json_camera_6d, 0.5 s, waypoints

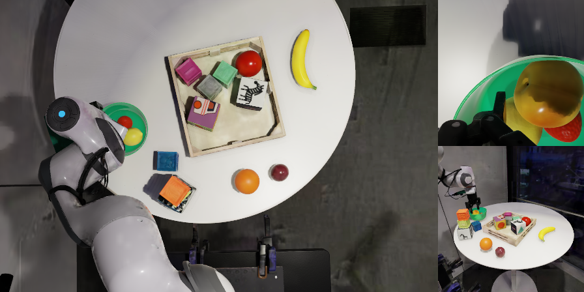R -306 -40 1132, 0 6 100, -33 -94 6, 75. Camera 1200, 0 -8 -100
{"arm": {"position": [-0.306, -0.040, 1.132], "rotation": [-0.945, 0.327, -0.023, -0.328, -0.943, 0.061], "gripper": 0.075}}

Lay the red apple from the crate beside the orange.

{"arm": {"position": [-0.230, -0.075, 1.063], "rotation": [-0.903, 0.427, -0.036, -0.429, -0.901, 0.071], "gripper": 0.088}}
